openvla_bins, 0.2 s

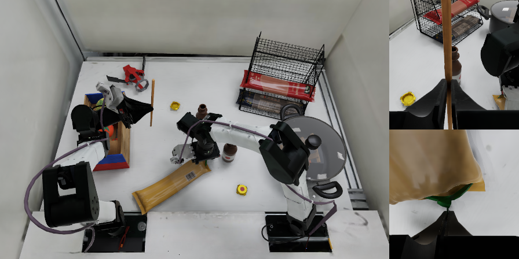R 63 106 1007, -6 51 86, -29 -83 47, 0. L -148 -72 849, 91 -39 12, 40 80 -45, 6. Camera 951, 1 -49 -87

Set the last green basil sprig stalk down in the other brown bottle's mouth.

128 119 132 128 128 128 0 128 128 128 128 128 128 0
